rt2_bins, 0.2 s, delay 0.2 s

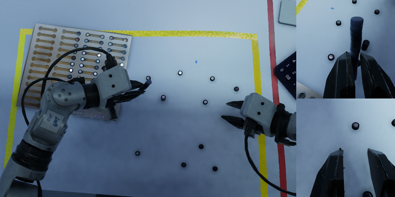R 257 -160 26, 28 74 -61, 93 -37 -1, 26. L 295 38 60, 26 -81 -52, -95 -32 2, 10. Camera 155 -1 689, 19 3 -98, 3 -100 -3

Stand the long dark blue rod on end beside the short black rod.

0 127 123 128 127 129 126 177 133 123 127 117 125 132 255
